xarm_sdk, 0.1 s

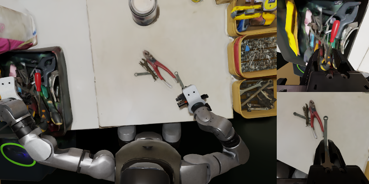R 230 -144 93, 56 28 -78, 48 -88 2, 9. L 213 474 170, 15 23 -96, 18 -96 -20, 32. Camera 292 -7 874, -9 6 -99, 0 -100 -6
right.set_servo_cartesian([230.0, -144.4, 92.8, 178.3, -38.7, 29.8])
right.set_gripper_position(88)
left.set_servo_cartesian([212.9, 474.0, 169.9, -168.1, -10.9, 8.0])
left.set_gripper_position(327)

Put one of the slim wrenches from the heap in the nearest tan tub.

right.set_servo_cartesian([248.7, -182.4, 104.4, 176.5, -39.5, 22.8])
right.set_gripper_position(0)
left.set_servo_cartesian([212.8, 474.1, 169.8, -168.1, -10.9, 8.0])
left.set_gripper_position(334)
